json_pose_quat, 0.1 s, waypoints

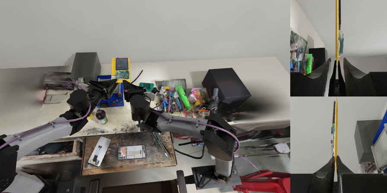R 412 22 256, 100 7 -2, -2 2 -100, 3. L 415 76 257, 88 -47 -2, 2 -1 100, 21. Camera -19 -11 814, 52 -8 -85, -9 -100 3
{"right": {"position": [0.412, 0.022, 0.256], "rotation": [0.519, -0.516, 0.492, -0.471], "gripper": 0.003}, "left": {"position": [0.415, 0.076, 0.257], "rotation": [0.600, 0.614, 0.367, 0.358], "gripper": 0.021}}

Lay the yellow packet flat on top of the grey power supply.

{"right": {"rotation": [0.519, -0.515, 0.492, -0.473], "gripper": 0.000}, "left": {"position": [0.416, 0.077, 0.256], "rotation": [0.599, 0.614, 0.368, 0.358], "gripper": 0.020}}
